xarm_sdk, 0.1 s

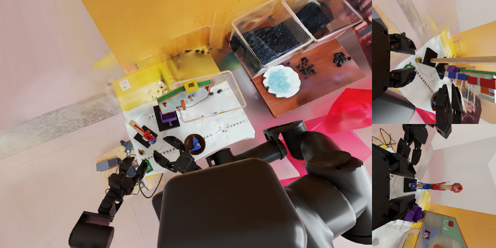R 312 70 134, 85 45 -27, 47 -88 4, 55. L 311 197 40, 59 -57 -57, -70 -72 0, 42. Camera 158 26 900, 24 -13 -96, -45 -89 1
right.set_servo_cartesian([312.2, 69.7, 134.4, 170.6, -74.3, 37.4])
right.set_gripper_position(570)
left.set_servo_cartesian([311.4, 196.7, 40.2, 179.7, -54.9, -43.9])
left.set_gripper_position(429)

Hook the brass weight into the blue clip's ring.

right.set_servo_cartesian([302.1, 67.0, 135.3, 171.4, -74.2, 36.8])
right.set_gripper_position(576)
left.set_servo_cartesian([311.2, 196.5, 40.1, 179.6, -55.0, -43.8])
left.set_gripper_position(434)
